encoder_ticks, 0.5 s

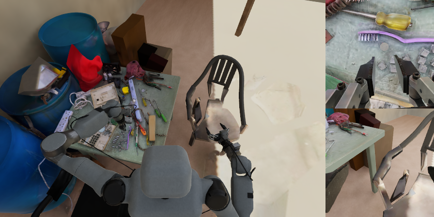R joints -101 61 72 134 40 -30 -27, 420 -313 181, 92 30 -27, 31 -95 2, 100. L joints 132 30 -91 -100 -24 41 67, 453 301 55, 3 -1 -100, -99 -14 -3, 25. Camera -97 -3 1207, 53 2 -85, 1 -100 -1
904,2746,2866,3569,2501,1702,1744,100,3554,2392,1013,913,1776,2520,2813,25

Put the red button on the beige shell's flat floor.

904,2746,2866,3569,2501,1702,1744,100,3529,2431,1069,940,1729,2506,2792,25
